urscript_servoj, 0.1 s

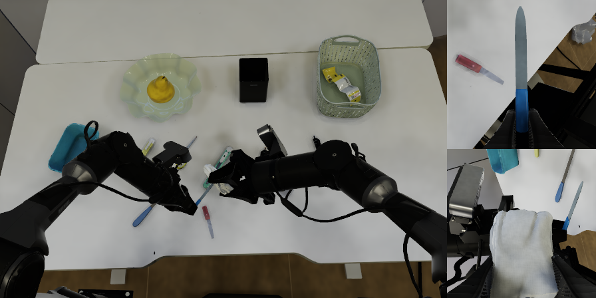R joints 34 95 -57 78 47 -1, 233 45 223, 1 87 -49, -30 -46 -83, 37. L joints -18 91 -52 -38 64 37, 208 115 137, -22 -52 -82, -50 -67 56, 7. Camera 8 1 887, 41 6 -91, 4 -100 -5
servoj([0.5850, 1.6514, -0.9914, 1.3686, 0.8253, -0.0223]) # right
rq_move(160) # right
servoj([-0.3143, 1.5881, -0.9044, -0.6602, 1.1168, 0.6371]) # left
rq_move(237) # left

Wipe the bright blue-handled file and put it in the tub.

servoj([0.5894, 1.6518, -0.9976, 1.3833, 0.8262, -0.0228]) # right
rq_move(255) # right
servoj([-0.3143, 1.5866, -0.9044, -0.6608, 1.1170, 0.6377]) # left
rq_move(255) # left
